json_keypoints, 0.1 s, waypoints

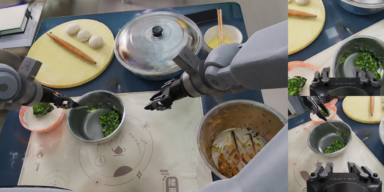R 420 -111 182, 18 66 -73, 90 -41 -15, 34. L 472 164 128, 39 -21 -90, -46 -89 1, 54. Camera -7 -197 856, 55 13 -82, 4 -99 -13
{"right": {"points": [398.3, -190.0, 269.6, 395.3, -99.4, 186.3, 444.2, -121.8, 178.0]}, "left": {"points": [424.8, 189.9, 235.2, 454.5, 131.5, 128.1, 488.7, 197.2, 127.4]}}

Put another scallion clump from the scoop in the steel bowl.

{"right": {"points": [398.6, -190.0, 269.6, 395.2, -99.1, 186.6, 444.8, -122.2, 177.8]}, "left": {"points": [427.7, 239.4, 236.3, 456.8, 179.5, 129.4, 493.5, 247.0, 129.1]}}
